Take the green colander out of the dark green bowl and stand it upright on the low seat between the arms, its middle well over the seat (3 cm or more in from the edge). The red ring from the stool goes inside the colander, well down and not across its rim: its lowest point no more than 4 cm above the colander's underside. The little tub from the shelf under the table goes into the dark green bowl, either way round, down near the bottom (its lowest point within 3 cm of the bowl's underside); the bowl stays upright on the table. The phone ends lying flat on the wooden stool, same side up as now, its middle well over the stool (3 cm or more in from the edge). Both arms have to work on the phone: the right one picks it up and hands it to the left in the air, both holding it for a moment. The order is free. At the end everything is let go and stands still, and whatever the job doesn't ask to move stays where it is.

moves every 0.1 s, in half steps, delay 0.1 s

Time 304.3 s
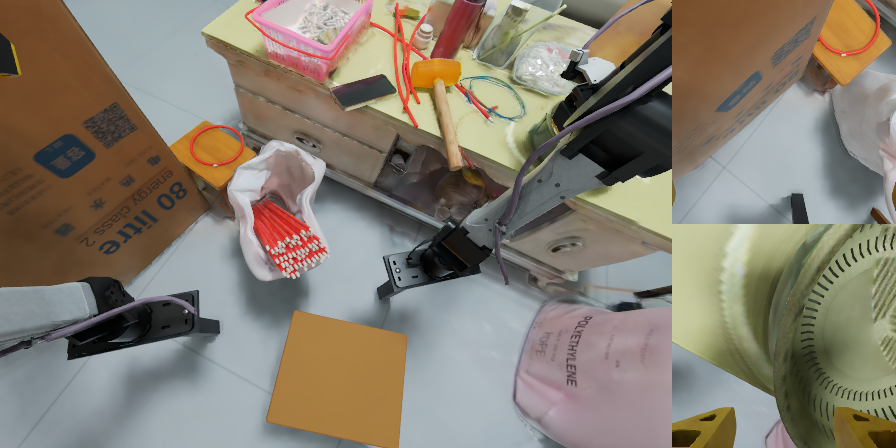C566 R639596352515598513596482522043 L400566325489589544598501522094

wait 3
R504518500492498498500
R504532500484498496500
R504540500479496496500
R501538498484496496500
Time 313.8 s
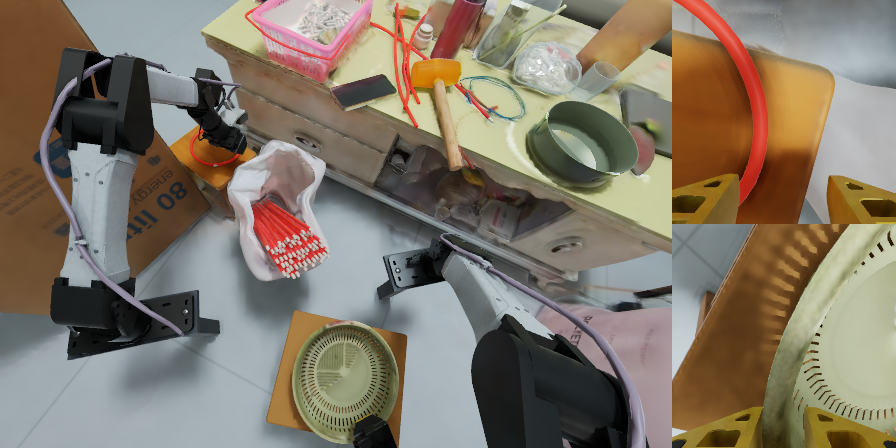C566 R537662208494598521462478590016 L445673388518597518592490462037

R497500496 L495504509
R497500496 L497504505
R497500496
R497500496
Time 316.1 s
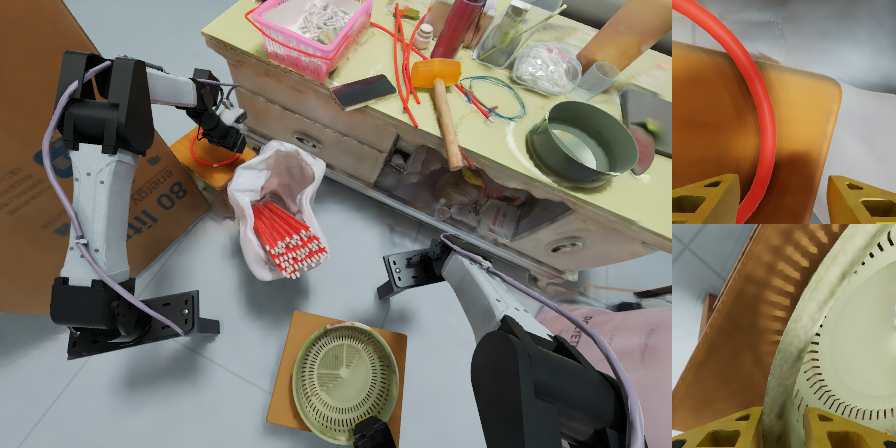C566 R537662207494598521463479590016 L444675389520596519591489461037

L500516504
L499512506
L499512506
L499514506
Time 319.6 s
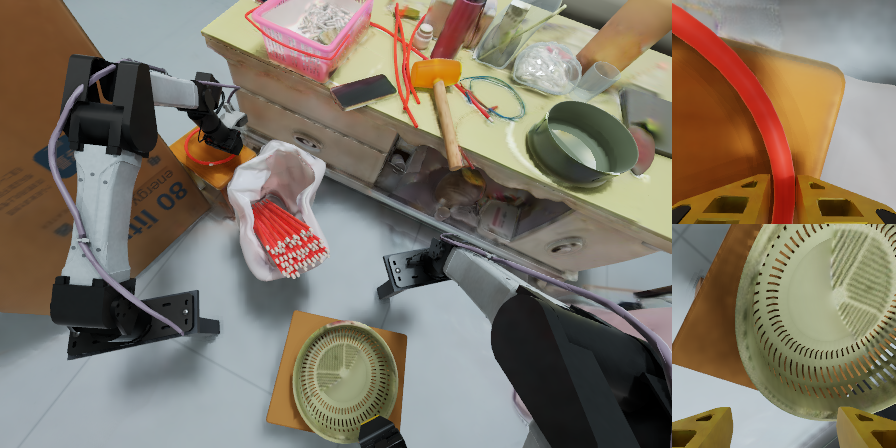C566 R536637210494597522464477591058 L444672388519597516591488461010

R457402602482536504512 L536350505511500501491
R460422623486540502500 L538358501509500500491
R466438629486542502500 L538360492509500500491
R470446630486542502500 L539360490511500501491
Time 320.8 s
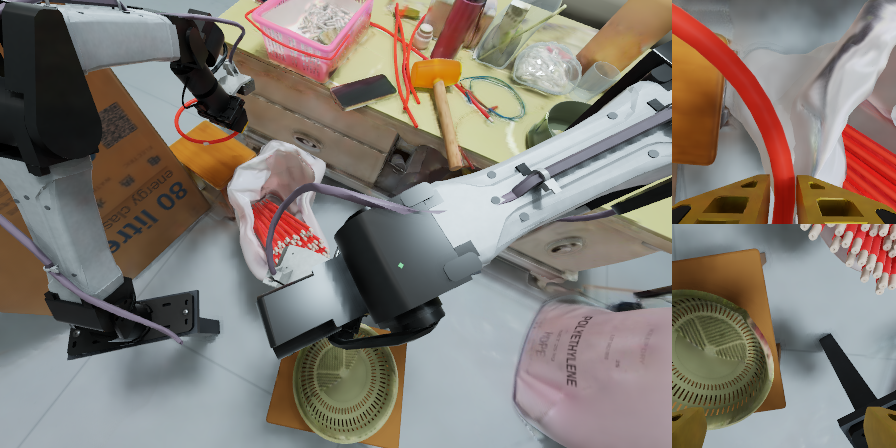C566 R516608273492599507539496592070 L460632368522597514588486455010

R536486628495534502500 L551434418507506499491
R544490626495532502500 L549436417507506499491
R557492621496532503500 L550440415507508499491
R564494616497532501500 L550444415507510499491
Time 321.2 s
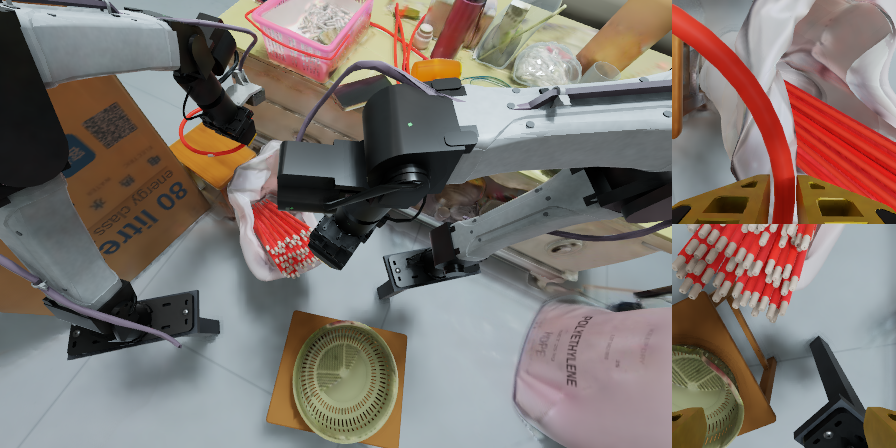C566 R520604297492599509562498578070 L468626354523596512585485450010

R580494603499532502500 L551450414507510499491
R591494594499534502500 L550452411506512501491
R607494577500534504500 L548456410506512501491
R618496564500534504500 L548460410506514501491
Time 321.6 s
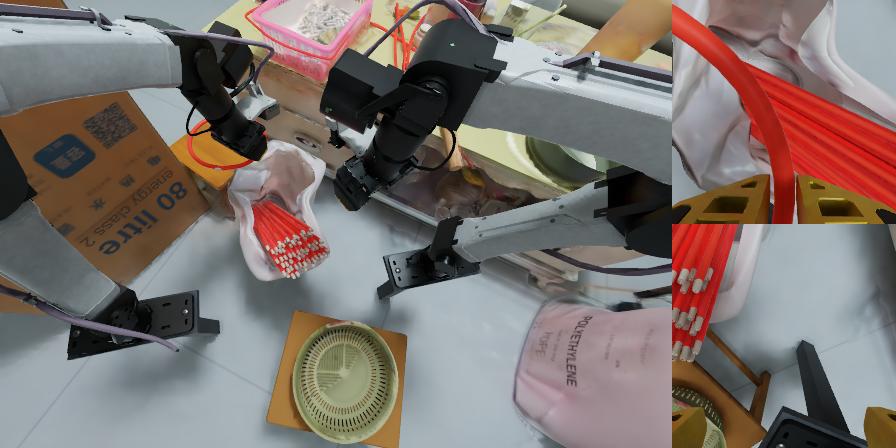C566 R533602317493599513581497558070 L477621340525596510580485443010

R627498542500532504500 L545464408504516500491
R628498527500528504500 L545468406504516500491
R621500510500522504500 L545470406504518500491
R612502501500518504500 L547470407504518500491
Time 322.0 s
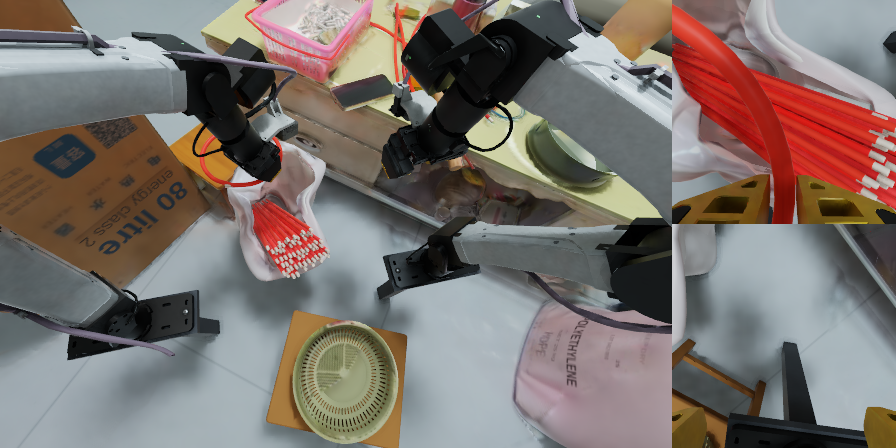C566 R556599326497598519594497533070 L486618326527596507573484433010

R601504491500512504500 L546474409504520502491
R594506487500508504500 L545476408504520502491
R587508484501506507500 L544478410506522501491
R582510484501504507500 L542480409506522501491
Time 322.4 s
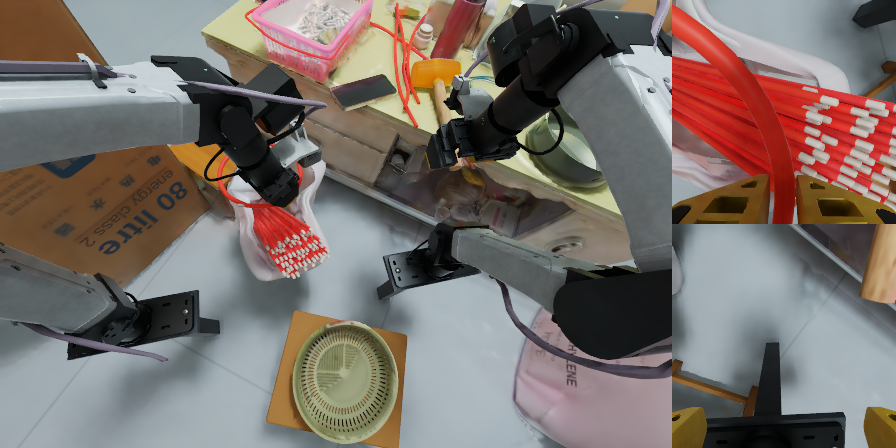C566 R576598328501598521599496514070 L496616311528596502562484424010

R581512483503502508500 L543480412506522501491
R582514485507502508500 L543482412504522500491
R590518487512502508500 L541484411504522500491
R594524487514502507500 L541484411505524498491
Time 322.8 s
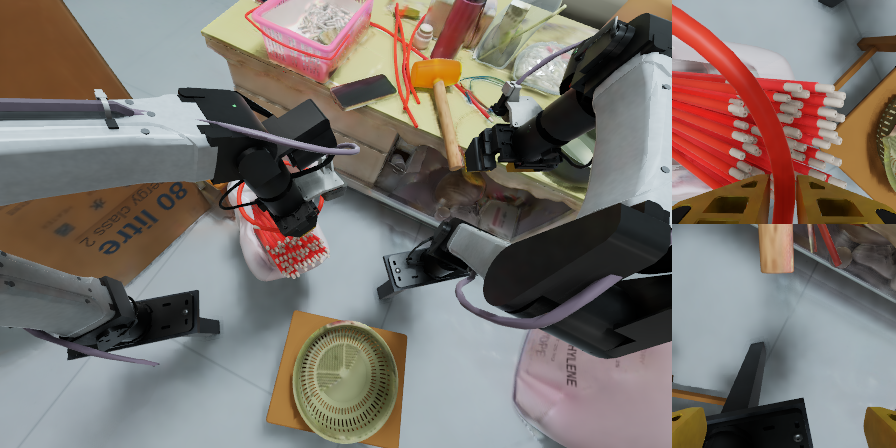C566 R594599325504597523600496499070 L504616296528596498550484415010

R595536477519500507500 L538488412505524498491
R594546469523500507500 L538490412505524498491
R582566463530494506500 L538492412504524497491
R573578463536490505500 L540496413504524497491
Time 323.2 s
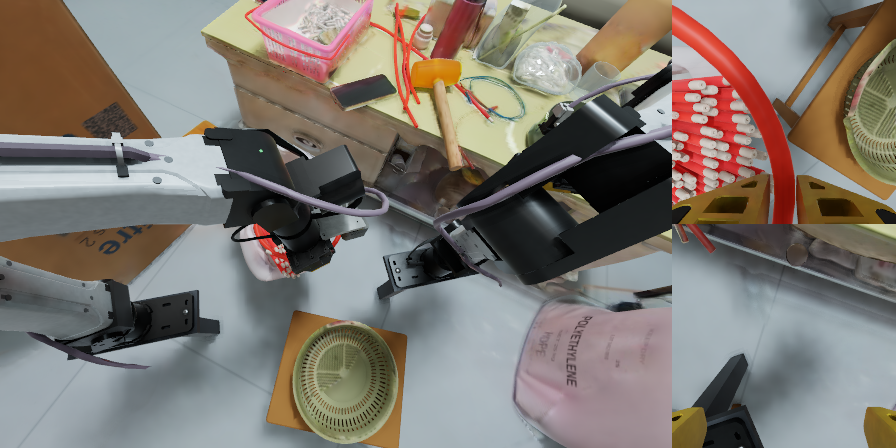C566 R616605318507595529599498485070 L511616281527596493535483408010

R552598473543484504500 L540502413504524497491
R539608486547482501500 L539504410501526498491
R515620505551480501500 L537504409502526496491
R503624517554480500500 L537504409500524496491
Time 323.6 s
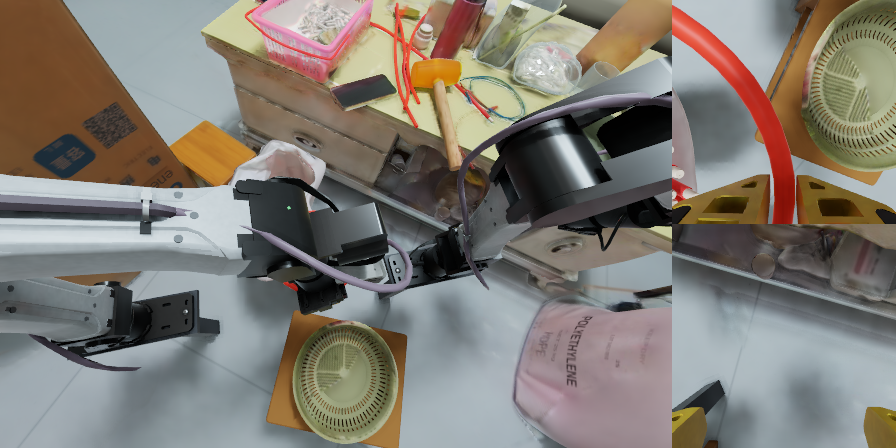C566 R629624311508589545599499485070 L516619266524596488519483403010

R488624532555482501500 L532506406498524495491
R482620540556484500500 L527508404498524495491
R475610550558486500500 L521512401496524495491
R470600554557490502500 L516516398493526496491
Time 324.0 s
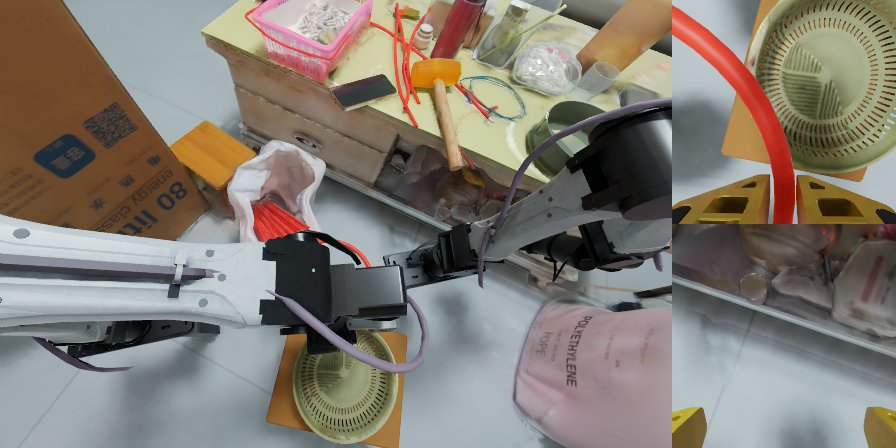C566 R632649313506577563600499491070 L520623251523596484504482402010

R467590560557492502500 L507522398492524498491
R468582562557494502500 L503524398492524498491
R466578563558494505500 L496528397491524500491
R466574566558494505500 L490536396492524503491
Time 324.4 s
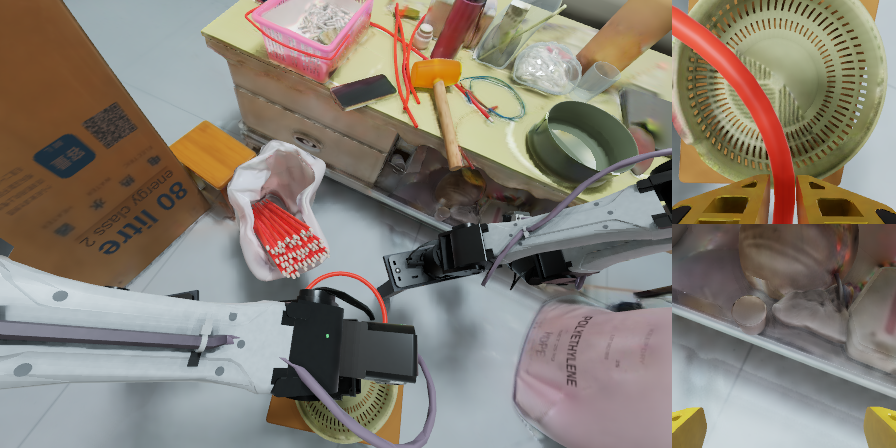C566 R631667319506564577600498493070 L522626237523595478491480403010

R476568569556492500500 L486542399491524504491
R475564570555492499500 L484544400491524504491
R470556568550490503500 L484546409494522504491
R463550564547490508500 L485548416494520504491
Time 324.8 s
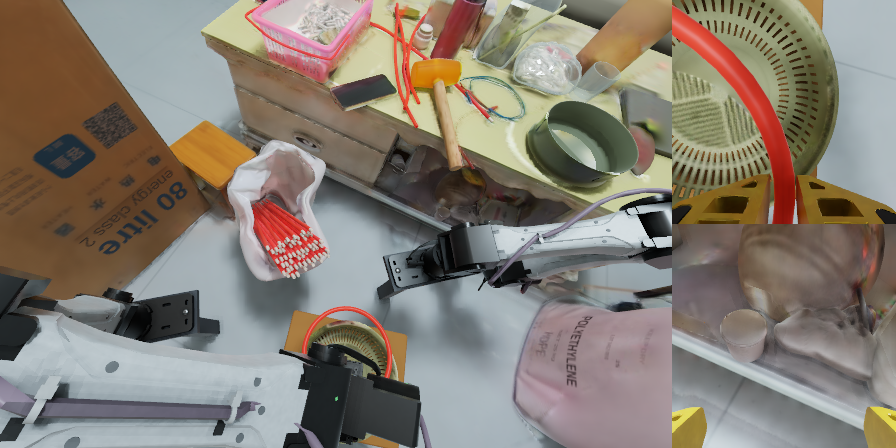C566 R630687329507544589599490497070 L522635220519594471476475406010

R466538559543488508500 L485548436495514504491
R463534551537488510500 L485548454495508504491
R463524542531488514500 L487542473
R464518536528490516500 L484540483
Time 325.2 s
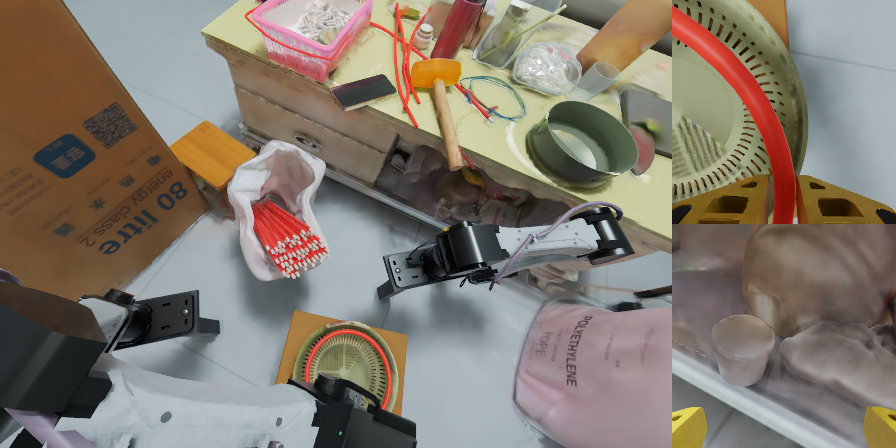C566 R630698337506530595598481500070 L522642213517593468470473408010

R468510528523490516500 L483534489
R464510522520490519500 L483530489
R469500513515490519500 L483518489
R471490508512492517500 L485510490
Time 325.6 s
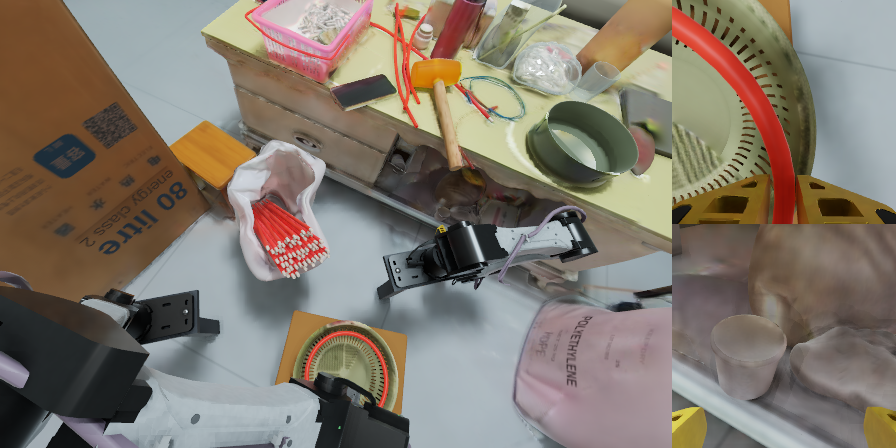C566 R628702341504523597598482500070 L521647213516593468471473408010

R478484507510492512500 L486506488
R478484504509492509500 L486504488
R476486503507492508500 L486504488
R476486503507492508500 L486504488
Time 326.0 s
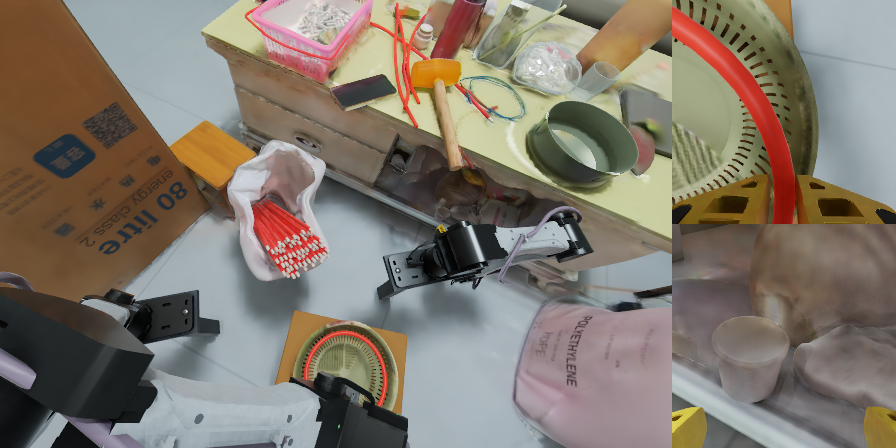C566 R628702341504522598599484500070 L521647213516593468471473408010

R479488503505492507500 L489502490
R483490503504494506500 L495500493
R490492502
R499494502
